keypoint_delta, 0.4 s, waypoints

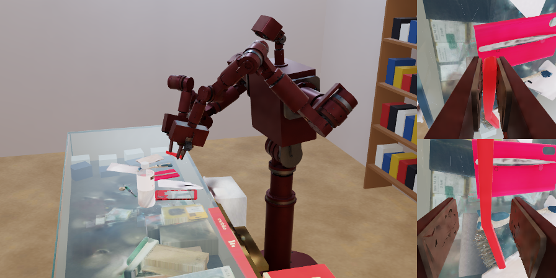R -137 723 1848, -19 92 -35, -89 -32 -33, 35. L -114 722 1782, -35 93 8, -89 -31 -33, 8. Camera 806, 0 34 94, 100 0 0

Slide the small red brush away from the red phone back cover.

R468485610504502500496499498 L520498386520506521506497517
